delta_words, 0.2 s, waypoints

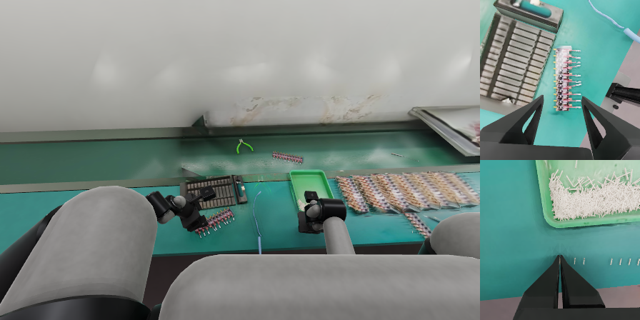R 259 699 331, 1 96 27, 100 1 -7, 1. L -131 646 342, 41 89 20, 47 -1 -88, 66. Base. Camera 712, 1 72 70, 100 -1 0

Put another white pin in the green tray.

R up 1 near 3 tipnear 1 close 1 L right 0 open 1 B500500500
